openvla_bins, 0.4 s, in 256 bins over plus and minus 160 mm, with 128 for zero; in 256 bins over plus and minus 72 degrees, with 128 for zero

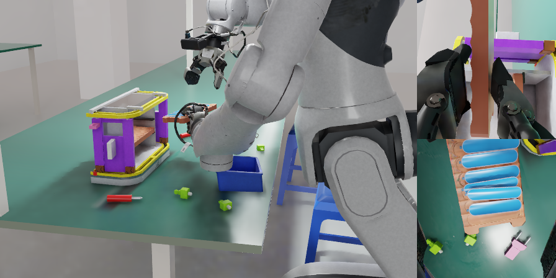R -18 -154 1367, -28 96 -6, -77 -19 61, 101. L -49 -61 1297, -27 -32 91, 0 94 34, 16. Camera 452, 0 -96 -29

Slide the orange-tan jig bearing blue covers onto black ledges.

92 103 103 105 122 146 216 95 143 89 127 114 123 0
